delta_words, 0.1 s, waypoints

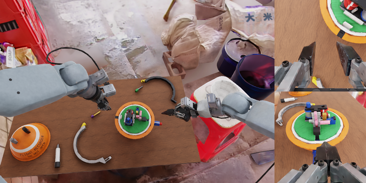R 119 779 334, -87 49 10, 11 -1 99, 0. L -131 768 365, 24 96 12, 44 0 -90, 33. Camera 1381, 0 87 50, 100 0 0

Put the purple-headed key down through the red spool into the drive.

R away 1 tipaway 0 L left 35 down 16 away 9 tipaway 1 ccw 2 tipright 5 open 1
